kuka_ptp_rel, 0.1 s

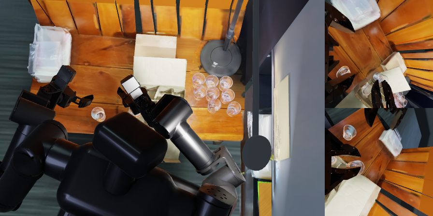R joints -26 -12 58 -114 -41 66 -19, 330 179 155, 36 61 -71, 86 -51 -1, 4. L joints 39 19 24 -151 5 72 -32, 271 327 161, 55 -16 -82, -28 -96 0, 82. Camera 14 -108 1620, 20 8 -98, 39 -92 0

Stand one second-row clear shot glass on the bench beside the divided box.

R: PTP_REL {A1 -1.18, A2 0.37, A3 1.17, A4 1.29, A5 -0.07, A6 -0.54, A7 1.05}
R: GRIP(0.0)
